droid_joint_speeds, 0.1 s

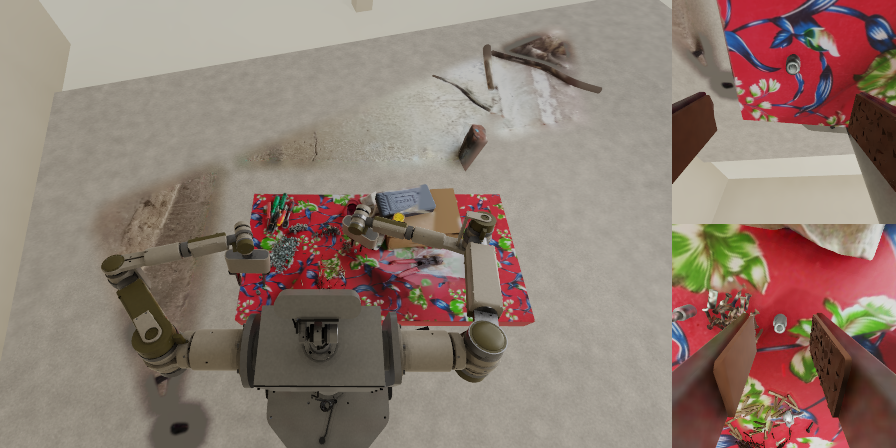R joints -19 76 -82 -108 -83 -76, 484 -126 61, 1 0 -100, -57 -82 -1, 34. L joints 15 46 -117 -90 94 -75, 301 289 120, -27 7 -96, 2 -100 -8, 84. Camera -117 -29 1349, 48 0 -88, 1 -100 1

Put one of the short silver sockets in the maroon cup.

[0.00, 0.00, 0.00, 0.00, 0.00, 0.00, 0.61, 0.00, 0.00, 0.00, 0.00, 0.00, 0.00, 0.00]
